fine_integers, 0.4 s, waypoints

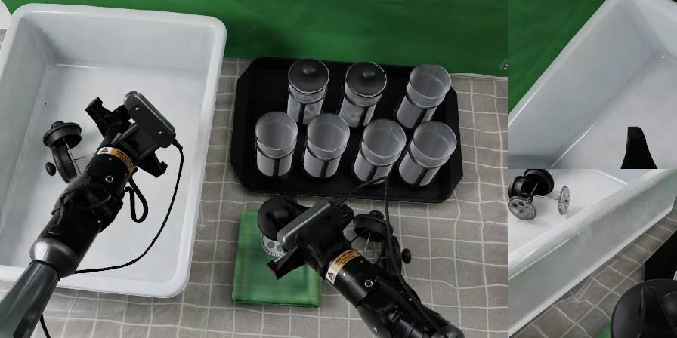R 320 4 190, 67 63 -41, 69 -73 0, 26. L 457 231 218, 87 -8 -48, -40 -67 -63, 31. Camera 14 21 1014, 42 3 -91, 8 -100 0
32045,442,19029,-21788,-8664,-14161,2567,45704,23131,21781,-22045,10410,-13510,3100

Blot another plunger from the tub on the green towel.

31966,406,19070,-21848,-8591,-14172,52,46293,24956,20769,-23388,8652,-13126,3158
